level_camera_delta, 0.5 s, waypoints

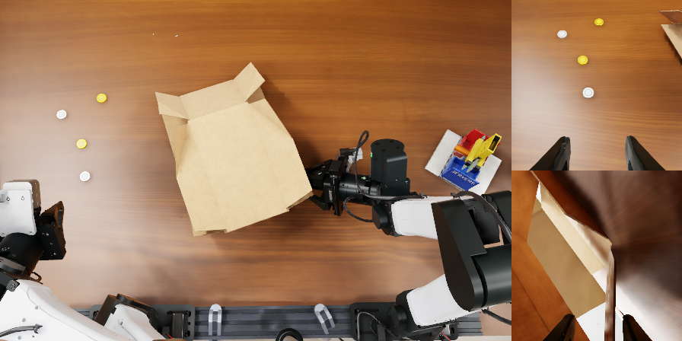R 94 841 243, -89 38 24, 18 79 -58, 31. L -343 705 154, -2 65 76, 100 0 2, 36. Camera 896, 0 95 30, 100 0 0

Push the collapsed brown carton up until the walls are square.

R493506490495496502499 L500500500500500500500
